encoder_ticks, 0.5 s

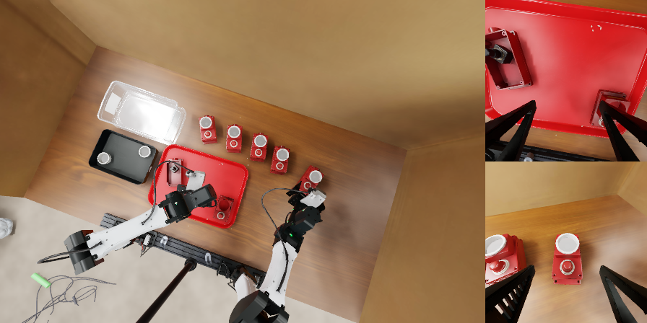R joints -20 95 47 14 -1 -2, 428 -393 112, 78 -24 -57, -29 -96 0, 93. L joints -43 102 76 -59 -11 -54, 271 33 102, 20 6 -98, 18 -98 -2, 92. Camera 365 -132 944, 10 4 -99, 34 -94 0
1820,3127,2578,2210,2031,2023,93,1563,3205,2917,1381,1922,1437,92

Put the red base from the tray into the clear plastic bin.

1820,3127,2578,2210,2031,2023,93,1673,3042,2748,1495,1816,1507,93
